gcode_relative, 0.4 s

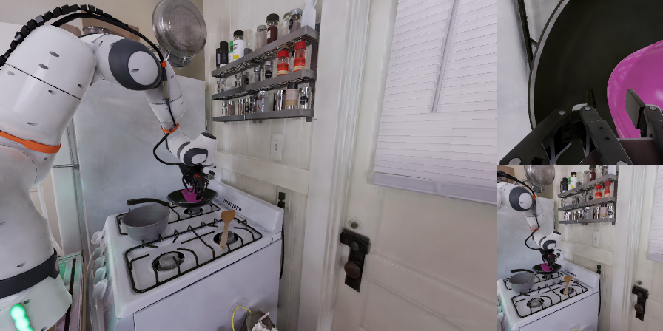R 540 312 108, -1 39 -92, 9 92 39, 36. Camera 151 -570 442, 63 76 -18, 77 -64 3

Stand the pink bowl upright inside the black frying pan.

G91 G1 X0.4 Y-0.3 Z0.3 A0.0 B0.0 C0.0 S36.5
